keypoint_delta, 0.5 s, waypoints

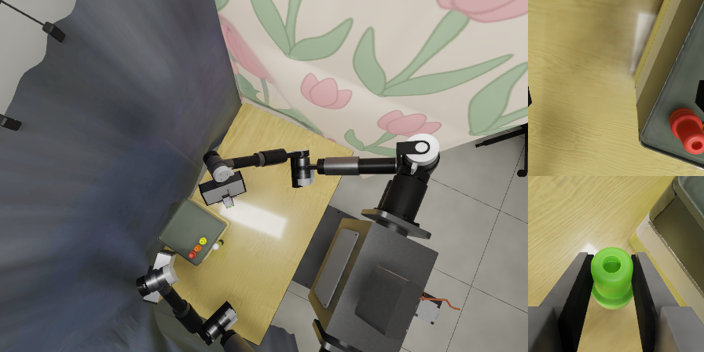R -135 1107 18, 9 88 -47, -93 -9 -35, 18. L -345 1065 -221, -9 99 -6, 24 9 97, 81. Camera 1359, 0 99 12, 100 0 0

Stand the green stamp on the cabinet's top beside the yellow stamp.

R453502437423449424454456459 L500500501501500504499500495
